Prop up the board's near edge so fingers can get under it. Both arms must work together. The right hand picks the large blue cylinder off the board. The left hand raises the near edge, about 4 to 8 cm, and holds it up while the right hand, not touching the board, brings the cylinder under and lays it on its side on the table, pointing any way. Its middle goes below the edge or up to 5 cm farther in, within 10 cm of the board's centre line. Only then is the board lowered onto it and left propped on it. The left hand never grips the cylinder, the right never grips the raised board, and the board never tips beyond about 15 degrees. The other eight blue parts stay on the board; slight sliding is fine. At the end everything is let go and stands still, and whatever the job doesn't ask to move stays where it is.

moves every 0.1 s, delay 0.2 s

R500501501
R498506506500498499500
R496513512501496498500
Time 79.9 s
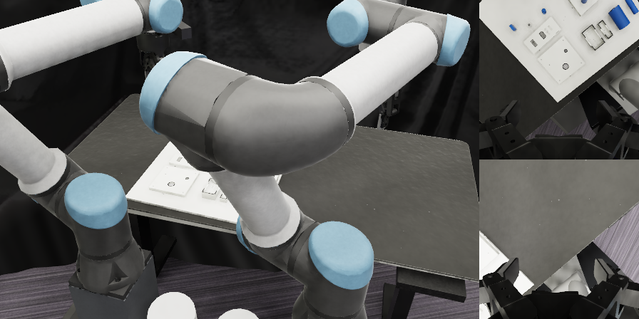C536 R571635475502600501550499413085 L449638513498600499552500415085

R492521519501494496500
R488528523501492495500
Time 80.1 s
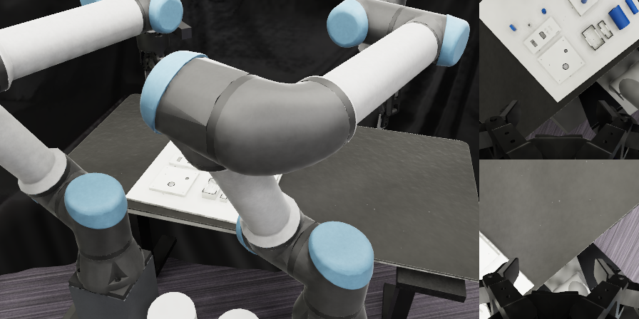C536 R571636476503600501551499414085 L449638513498600499552500415085

R482534528501490494500
R476540530502488494500
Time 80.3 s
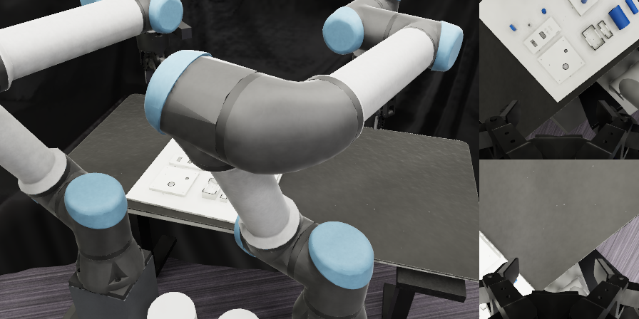C536 R569639480506600503554499416085 L449638513498600499552500415085

R469544531503487494500
R462547530504487493500
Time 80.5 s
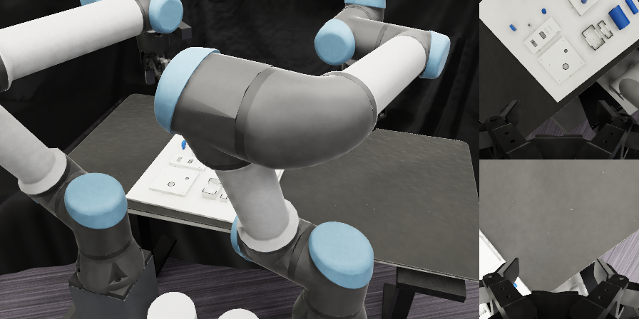C536 R566645485510599504559498420085 L449638513498600499552500415085

R455548527504486493500
R448549522505486493500
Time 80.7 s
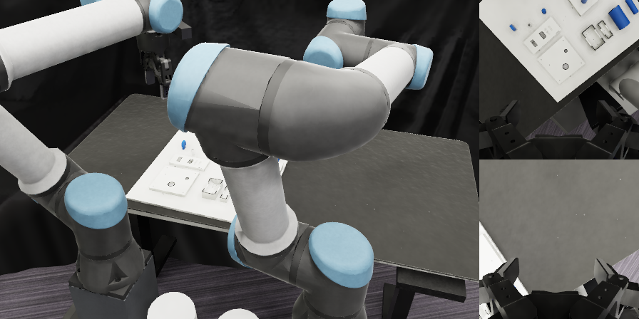C536 R561653491514599508565497424085 L449638513498600499552500415085

R443550515506485493500
R439549508507485494500
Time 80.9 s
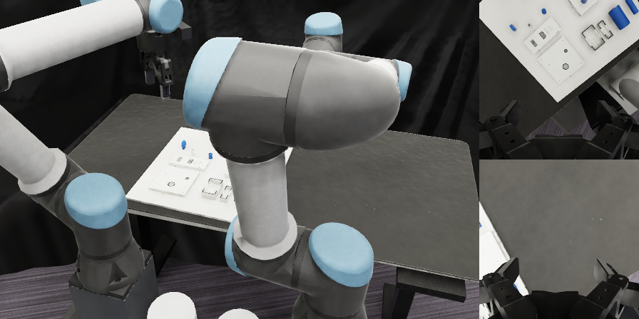C536 R553661497517598512571496430085 L449638513498600499552500415085

R437547501507485494500
R437543493507485495500
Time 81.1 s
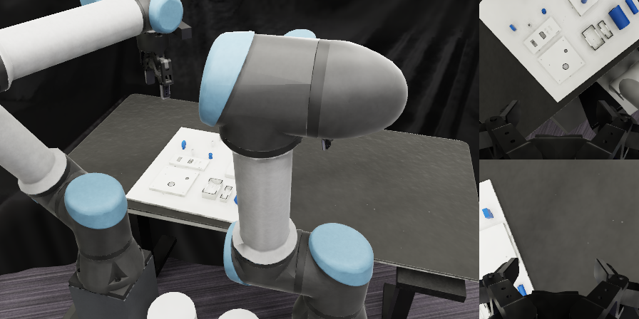C536 R543669500520596519577496437085 L449638513498600499552500415085

R439540486508486496500
R443535479508486497500
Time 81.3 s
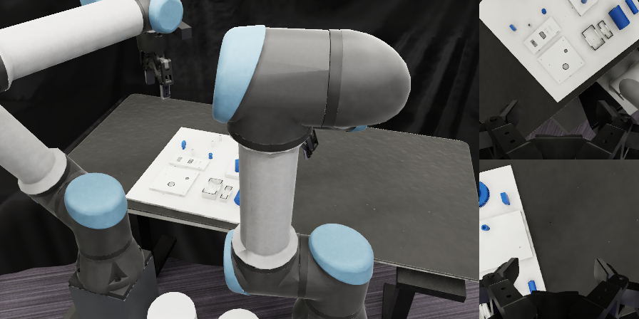C536 R532677500522594525583496444085 L449638513498600499552500415085

R448531475507487498500
R454526472507488498500
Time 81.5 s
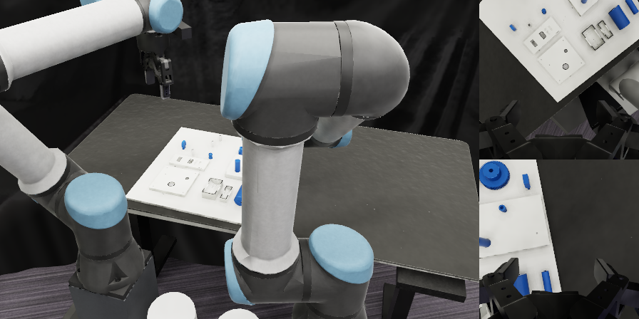C536 R521683498521592533587497451085 L449638513498600499552500415085

R461522472506490498500
R467518473505492499500
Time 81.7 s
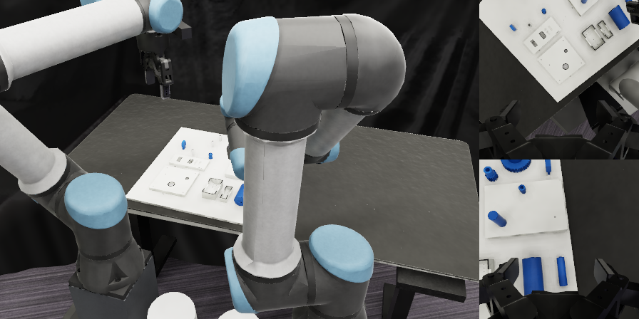C536 R512688494520590539591498458085 L449638513498600499552500415085

R475514476504493499500
R482511480503495500500
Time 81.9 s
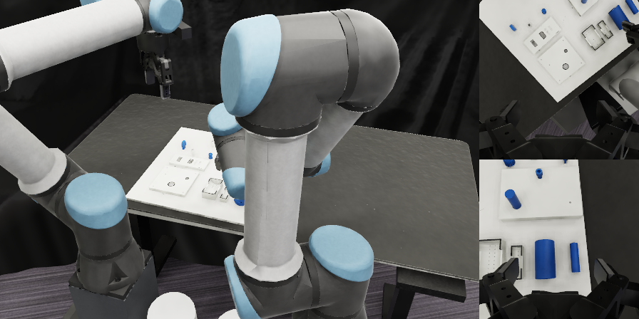C536 R505691490518588544593499464085 L449638513498600499552500415085

R490508486502496500500
R496505492
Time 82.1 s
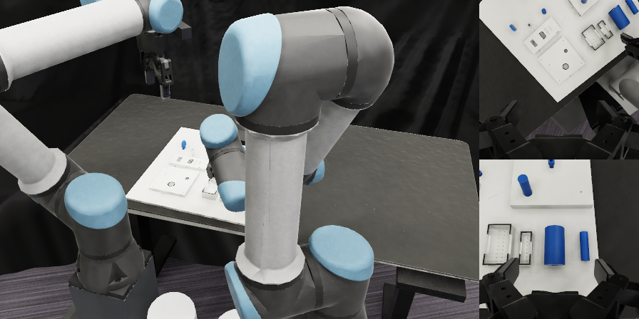C536 R500693486516587547595500468085 L449638513498600499552500415085

R499503496
R500502497
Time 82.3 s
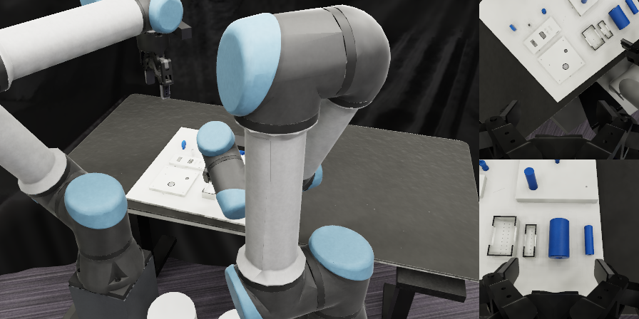C536 R499694485515586549595501469085 L449638513498600499552500415085

R500502497
R500502497
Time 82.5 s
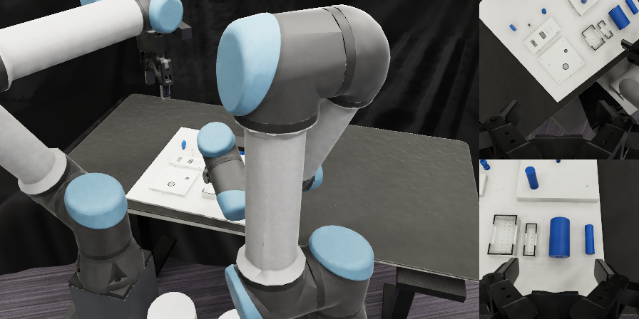C536 R499694484515586549595501470085 L449638513498600499552500415085

R500502498
R500501498
hold
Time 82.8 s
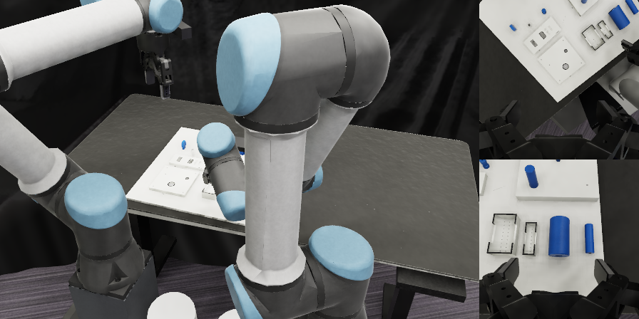C536 R499694484515586549595500470085 L449638513498600499552500415085

hold
hold
hold
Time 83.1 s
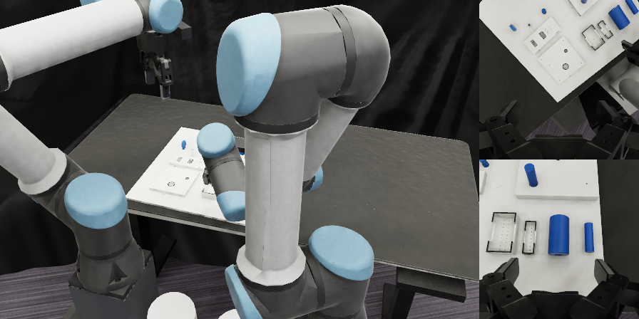C536 R499694484515586549595500470085 L449638513498600499552500415085

R501503502500501500461
R502506505500501500461
R503509508500501500462
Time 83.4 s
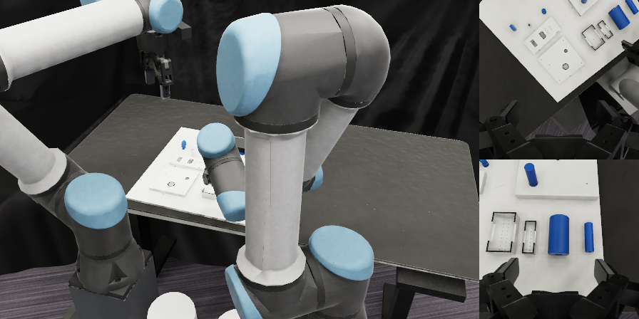C536 R499695484515586549595500470084 L449638513498600499552500415085

R504510511500501500477
R505511512500501500492
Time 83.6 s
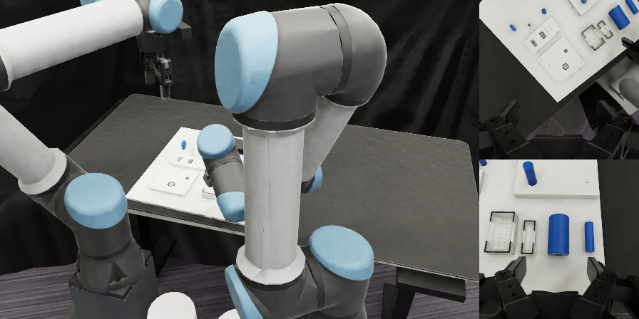C536 R499696484515586548595500470062 L449638513498600499552500415085

R505512513
R505511512
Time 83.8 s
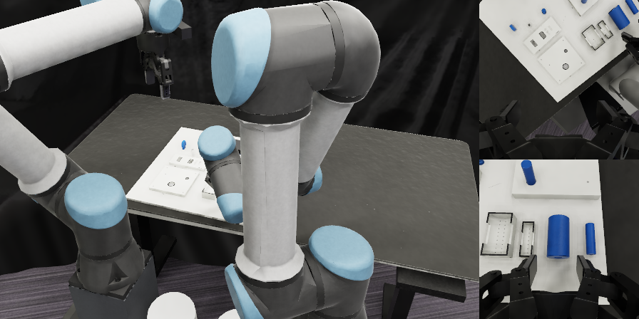C536 R499698486516586548595500469046 L449638513498600499552500415085

R504511511
R504510510
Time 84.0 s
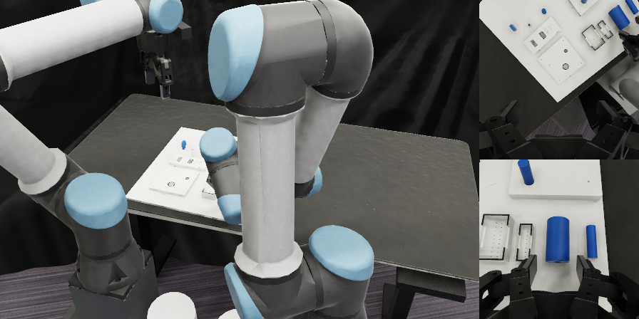C536 R500700487516586548595500469046 L449638513498600499552500415085

R503510509
R503508509
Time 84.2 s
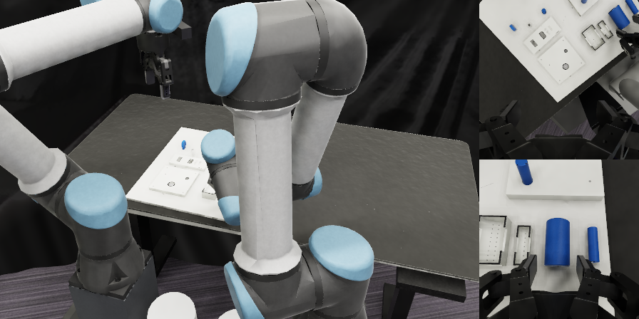C536 R501702489516586548595500469046 L449638513498600499552500415085

R503507508
R503503506
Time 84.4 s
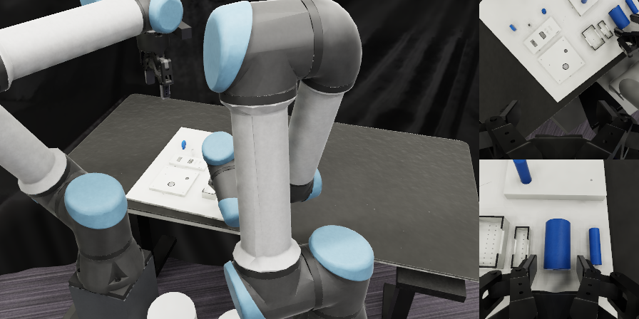C536 R501704490516586548595500469046 L449638513498600499552500415085

R502501504
R502498503500501500460
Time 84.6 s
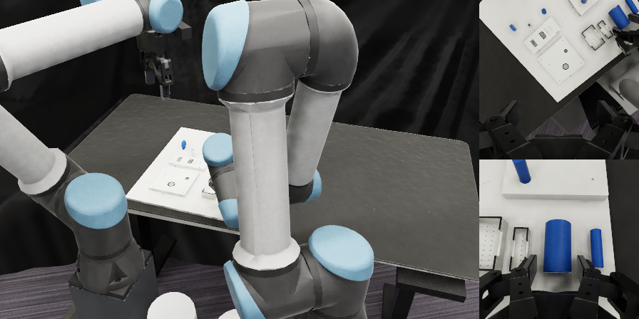C536 R501705490516586548595500469046 L449638513498600499552500415085

R502497503500501500460
R502496503500501500460
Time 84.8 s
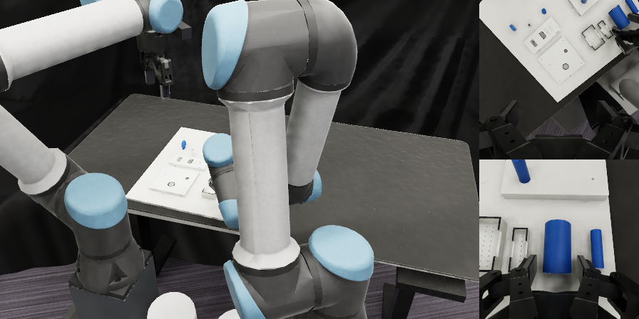C536 R501706491516586548595500469045 L449638513498600499552500415085

R501496504501501500469
R501495504501501500469
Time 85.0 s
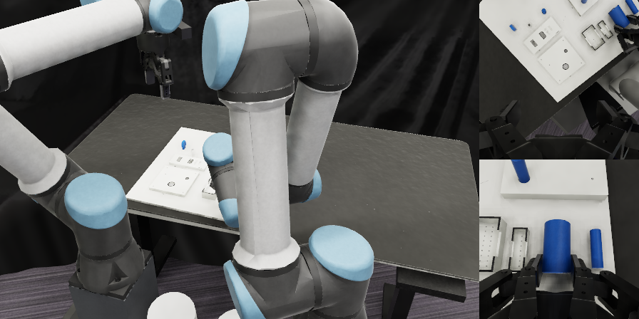C536 R501705490516587547595500469031 L449638513498600499552500415085

R501494503501501500469
R501491503
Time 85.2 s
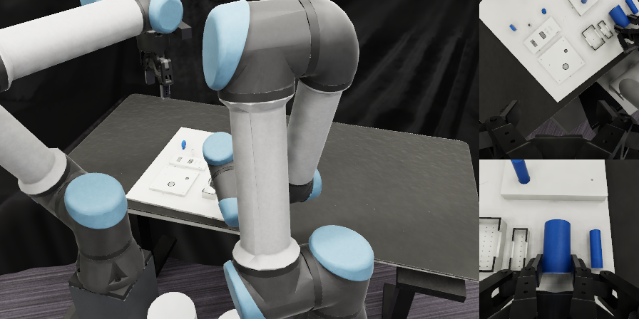C536 R501705491516587547595500469031 L449638513498600499552500415085

R501489503
R500483502
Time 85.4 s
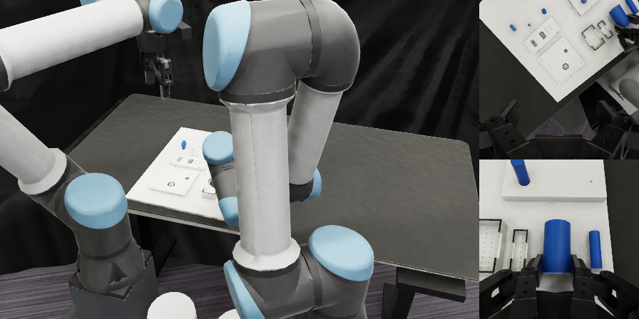C536 R501704491516587547595500469031 L449638513498600499552500415085

R500479501
R499474499
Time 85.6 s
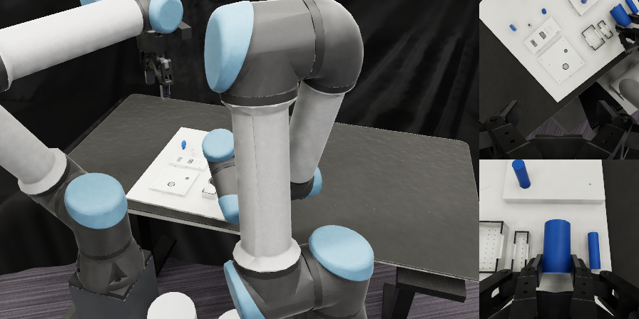C536 R501702491516587547595499468031 L449638513498600499552500415085

R499473498
R498474496
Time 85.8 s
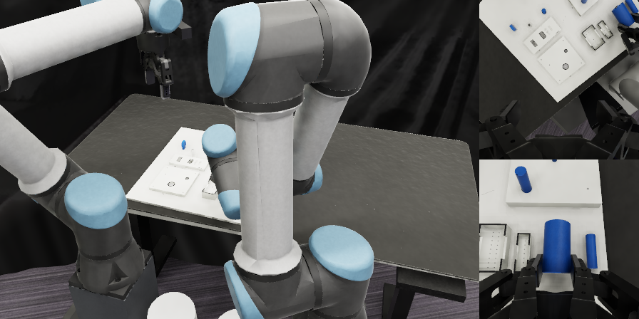C536 R501699490516587547595499468031 L449638513498600499552500415085

R498475496
R497480496
